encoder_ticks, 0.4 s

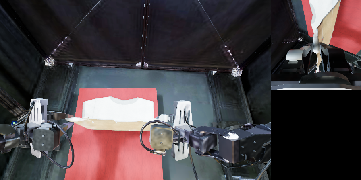R joints 18 -7 -8 -35 79 9, -16 -50 362, 41 53 -74, -87 -1 -49, 12. L joints -44 -33 18 43 96 -29, -26 229 355, 43 -54 -73, 87 2 49, 11. Camera -154 21 848, 45 1 -89, 6 -100 1
2258,1971,1960,1648,2945,2156,12,1551,1672,2248,2536,3139,1719,11

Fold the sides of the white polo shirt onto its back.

2275,1983,1973,1636,2947,2165,0,1539,1680,2262,2544,3138,1701,0
